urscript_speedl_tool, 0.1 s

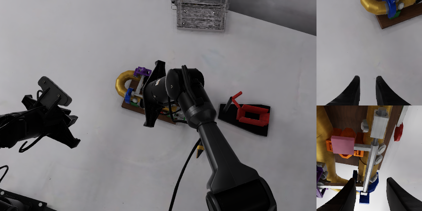R -36 809 320, -41 89 21, -18 14 -97, 33. L -215 764 251, 35 85 40, 75 0 -66, 18. Camera 899, 0 94 34, 100 0 0

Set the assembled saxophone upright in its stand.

speedl(in_tool([0.009, 0.003, 0.029, -0.08, -0.14, 0.37]), a=5) # right
rq_move(167) # right
speedl(in_tool([0.000, 0.000, 0.000, 0.00, 0.00, 0.00]), a=5) # left
rq_move(210) # left
